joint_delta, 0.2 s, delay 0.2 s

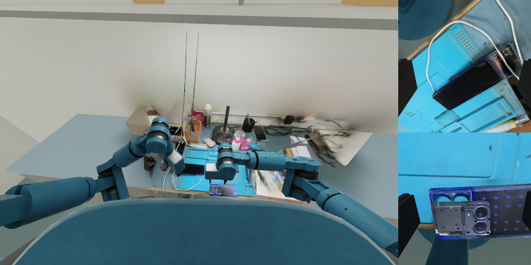R joints 147 -92 3 89 57 -92 -90, 363 -87 56, 0 1 -100, -2 -100 -1, 72. L joints -123 -97 156 -111 -34 126 138, 371 136 176, 0 0 -100, 68 73 0, 72. Torso joints 295. Base. Head 0 48. Camera 57 2 782, 68 2 -74, 2 -100 -1

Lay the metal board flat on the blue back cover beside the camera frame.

R544500574435526461504500 B500500500 E500500
